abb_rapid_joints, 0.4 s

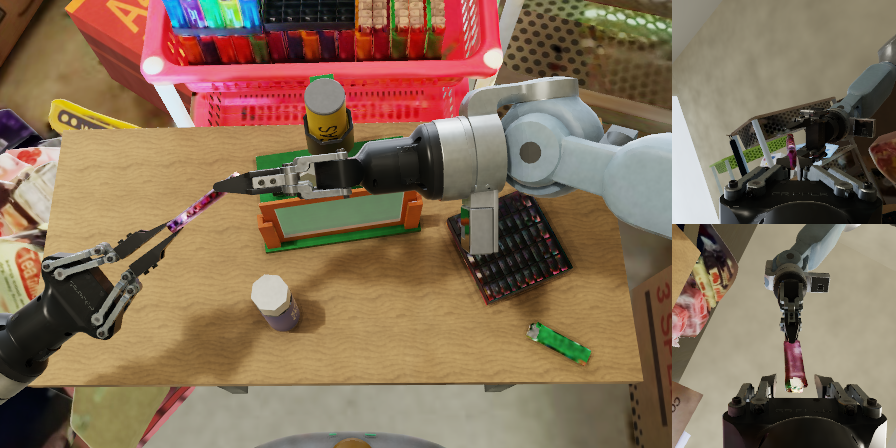R joints -136 -39 92 110 -42 21 41, 368 90 832, -11 99 1, -44 -6 90, 43. L joints -64 31 117 -131 -45 -34 27, 332 146 816, 54 -81 21, -72 -58 -39, 9. Camera 136 -29 1364, 34 4 -94, -1 -100 -4
T_ROB_R: MoveAbsJ [-136.2,-39.2,91.6,109.6,-41.6,21.1,40.8], vmax, fine, tool0;
T_ROB_R: g_MoveTo 42.7;
T_ROB_L: MoveAbsJ [-64.2,30.7,116.9,-130.6,-44.6,-33.9,27.2], vmax, fine, tool0;
T_ROB_L: g_MoveTo 9.1;

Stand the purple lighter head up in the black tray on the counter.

T_ROB_R: MoveAbsJ [-136.4,-39.4,91.6,109.7,-41.5,21.0,40.7], vmax, fine, tool0;
T_ROB_R: g_MoveTo 44.3;
T_ROB_L: MoveAbsJ [-65.5,31.5,117.4,-130.6,-44.8,-33.2,28.0], vmax, fine, tool0;
T_ROB_L: g_MoveTo 0.0;
